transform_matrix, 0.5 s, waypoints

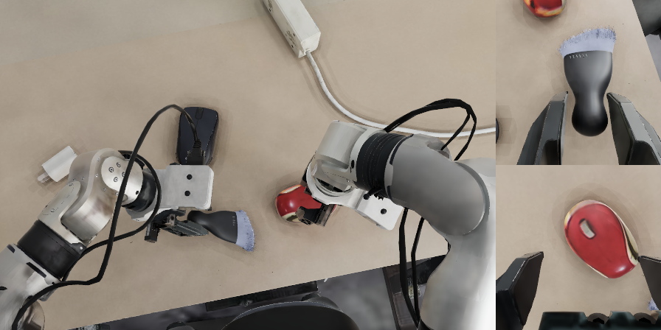R 259 -81 55, 7 6 -100, -83 55 -3, 73. L 236 74 57, -21 -60 -77, -97 21 10, 29. Camera 73 33 934, 25 -3 -97, -11 -99 0
right matrix: -0.549 -0.832 0.074 0.259 -0.831 0.554 0.059 -0.081 -0.090 -0.029 -0.995 0.055; gripper: 0.073
left matrix: -0.101 -0.973 -0.208 0.236 -0.772 0.209 -0.600 0.074 0.627 0.100 -0.772 0.057; gripper: 0.029

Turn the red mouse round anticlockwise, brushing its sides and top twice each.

right matrix: -0.985 0.172 0.006 0.253 0.172 0.985 -0.005 -0.072 -0.007 -0.003 -1.000 0.068; gripper: 0.074
left matrix: -0.090 -0.973 -0.213 0.235 -0.766 0.205 -0.610 0.074 0.637 0.108 -0.763 0.057; gripper: 0.000
